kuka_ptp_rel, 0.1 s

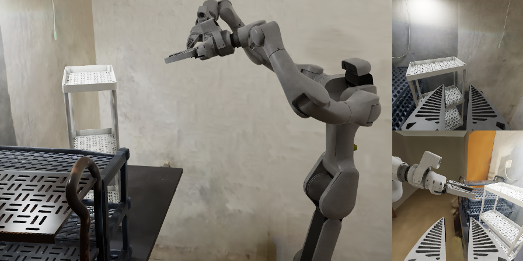R joints 21 -59 -54 -76 50 -60 78, 337 -155 632, 36 85 -38, 92 -39 0, 54. L joints -14 30 49 -91 -124 55 63, 458 -18 629, 87 -37 -31, -39 -92 0, 54. Base. Camera 686 1678 969, -18 -92 -34, -98 19 0

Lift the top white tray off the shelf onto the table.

R: GRIP(53.4)
L: GRIP(53.3)
SET_base({forward 4.7, left -1.9, turn_left 0.43})
